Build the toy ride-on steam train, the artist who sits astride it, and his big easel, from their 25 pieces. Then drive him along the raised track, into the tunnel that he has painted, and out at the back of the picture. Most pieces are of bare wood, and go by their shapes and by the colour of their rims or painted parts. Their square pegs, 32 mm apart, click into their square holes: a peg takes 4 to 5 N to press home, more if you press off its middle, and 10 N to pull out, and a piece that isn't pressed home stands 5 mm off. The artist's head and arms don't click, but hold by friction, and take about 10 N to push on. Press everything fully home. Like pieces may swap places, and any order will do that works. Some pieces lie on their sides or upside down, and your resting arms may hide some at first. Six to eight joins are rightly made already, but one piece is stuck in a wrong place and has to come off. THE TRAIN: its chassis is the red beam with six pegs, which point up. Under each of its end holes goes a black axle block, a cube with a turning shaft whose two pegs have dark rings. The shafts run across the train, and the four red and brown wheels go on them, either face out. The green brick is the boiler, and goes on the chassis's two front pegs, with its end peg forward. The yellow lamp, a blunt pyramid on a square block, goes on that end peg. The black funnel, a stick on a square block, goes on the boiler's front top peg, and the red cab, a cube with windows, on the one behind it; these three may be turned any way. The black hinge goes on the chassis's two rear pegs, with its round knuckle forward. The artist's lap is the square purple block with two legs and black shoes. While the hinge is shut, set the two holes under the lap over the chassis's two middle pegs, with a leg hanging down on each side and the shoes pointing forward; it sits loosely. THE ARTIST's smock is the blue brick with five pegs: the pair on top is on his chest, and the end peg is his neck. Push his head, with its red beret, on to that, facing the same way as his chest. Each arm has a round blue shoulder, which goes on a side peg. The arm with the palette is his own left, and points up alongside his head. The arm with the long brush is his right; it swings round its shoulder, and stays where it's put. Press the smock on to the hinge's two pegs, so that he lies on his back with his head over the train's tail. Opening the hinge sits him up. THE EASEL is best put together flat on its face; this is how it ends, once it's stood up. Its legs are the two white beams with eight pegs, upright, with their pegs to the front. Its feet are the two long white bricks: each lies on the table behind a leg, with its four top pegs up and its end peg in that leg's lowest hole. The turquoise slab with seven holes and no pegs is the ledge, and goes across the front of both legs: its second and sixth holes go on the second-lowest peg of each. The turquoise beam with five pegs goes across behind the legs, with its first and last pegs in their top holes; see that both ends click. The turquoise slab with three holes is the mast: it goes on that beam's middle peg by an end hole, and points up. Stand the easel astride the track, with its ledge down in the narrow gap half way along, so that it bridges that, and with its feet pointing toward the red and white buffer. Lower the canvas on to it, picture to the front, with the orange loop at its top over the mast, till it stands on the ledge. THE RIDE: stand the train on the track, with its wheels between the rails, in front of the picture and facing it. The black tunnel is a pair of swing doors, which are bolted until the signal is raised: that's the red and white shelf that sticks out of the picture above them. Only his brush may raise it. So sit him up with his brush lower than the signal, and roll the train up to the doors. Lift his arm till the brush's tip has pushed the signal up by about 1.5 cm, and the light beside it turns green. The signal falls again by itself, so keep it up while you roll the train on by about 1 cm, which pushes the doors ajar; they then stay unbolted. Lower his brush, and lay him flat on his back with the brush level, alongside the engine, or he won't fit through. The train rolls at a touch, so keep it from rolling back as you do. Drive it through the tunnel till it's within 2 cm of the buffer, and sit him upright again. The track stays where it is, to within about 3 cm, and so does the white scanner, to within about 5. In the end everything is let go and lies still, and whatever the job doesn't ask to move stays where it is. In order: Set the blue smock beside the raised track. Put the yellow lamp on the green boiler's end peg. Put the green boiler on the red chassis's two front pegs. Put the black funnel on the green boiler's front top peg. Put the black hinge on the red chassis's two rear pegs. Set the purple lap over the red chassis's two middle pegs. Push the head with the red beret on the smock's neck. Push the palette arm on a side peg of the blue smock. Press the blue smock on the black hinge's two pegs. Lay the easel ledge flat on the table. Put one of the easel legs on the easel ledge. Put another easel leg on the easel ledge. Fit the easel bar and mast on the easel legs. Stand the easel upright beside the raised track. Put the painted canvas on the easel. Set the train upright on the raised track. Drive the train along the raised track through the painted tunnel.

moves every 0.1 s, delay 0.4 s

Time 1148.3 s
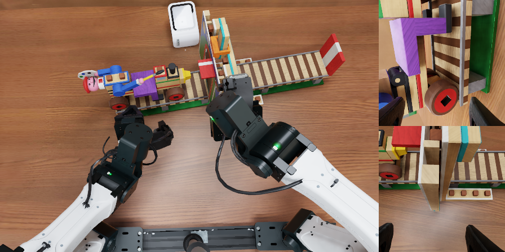C571 R522668318488574566599501516058 L465693321493555583510583446053

L496488494491490470486
R496485502503495498500 L496489494492492472500
R493471504505491496500 L498490495493493473500
R490463506507490495500 L500491497495495477500
R484462509510486493500 L498492495494495477500
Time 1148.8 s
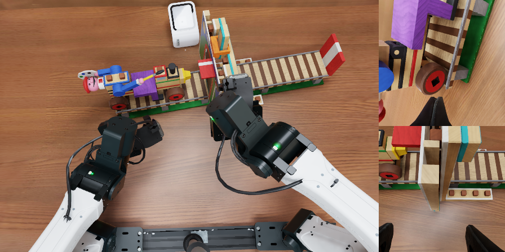C571 R522668318488574566599501516058 L459690316497567574540569440000

R482469509510483489500 L493493492492494475500
R481476510511481486500 L490492492491493473500
R479478511513480485500 L491492493492493472500
R478481512514480484477 L491493494492494472500
R477482511514480483477 L490495495492495472500
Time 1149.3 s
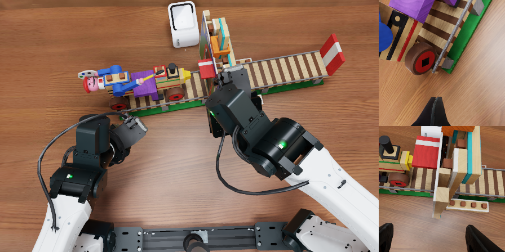C571 R518658320484570570596494528058 L452690311506574567564549441000

R477485511514480483488 L490496497492495472500
R477486511515481483500 L489496499493496472500
R478488510515481482500 L489495502494496473500
R478492509515482481500 L487495504496496474500
R478496508514483481500 L487495507496496474500
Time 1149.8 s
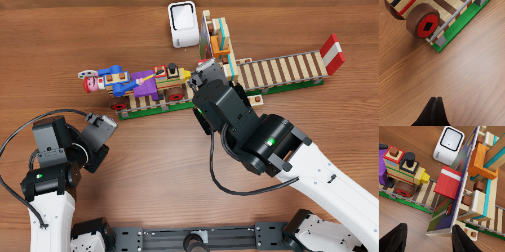C571 R510654323478563575583472548036 L443692305518580557585516450000

R478500507514483480500 L486496509496495474500
R479505506514484479500 L486496512497494475500
R480509504514484478500 L485496514497493475500
R481514503513485477500 L486497517496492475500
R481514503513485476500 L485497520496491475500
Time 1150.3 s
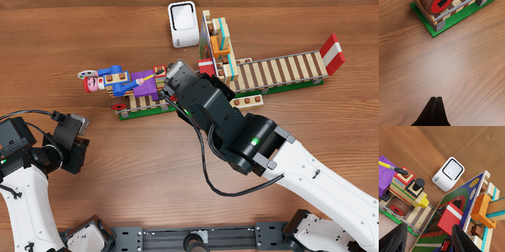C571 R500650327470552580564449557036 L435694303536579549591481462000

R481515502514486476500 L487497522495490475500
R481515502514486476500 L487498524494489474500
R482517500514487476500 L488498527493488474500
R483517500515487476500 L488498529493487473500
R483519499515488476500 L489498531492486473500
